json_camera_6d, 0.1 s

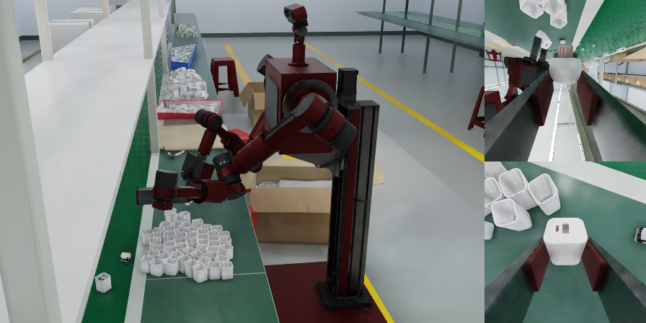R -201 125 1995, -35 93 9, -47 -26 84, 34. L -256 94 1770, -13 -9 99, -99 3 -12, 26. Base. Camera 868, 0 -94 -34
{"right": {"position": [-0.201, 0.125, 1.995], "rotation": [-0.807, -0.251, -0.534, -0.475, -0.262, 0.840], "gripper": 0.034}, "left": {"position": [-0.256, 0.094, 1.770], "rotation": [0.023, 0.996, 0.091, -0.992, 0.035, -0.124], "gripper": 0.026}, "base": [0.000, 0.000, 0.000]}

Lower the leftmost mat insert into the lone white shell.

{"right": {"position": [-0.201, 0.122, 2.002], "rotation": [-0.927, -0.151, -0.342, -0.291, -0.283, 0.914], "gripper": 0.000}, "left": {"position": [-0.256, 0.094, 1.770], "rotation": [0.023, 0.996, 0.091, -0.992, 0.035, -0.124], "gripper": 0.000}, "base": [0.000, 0.000, 0.000]}
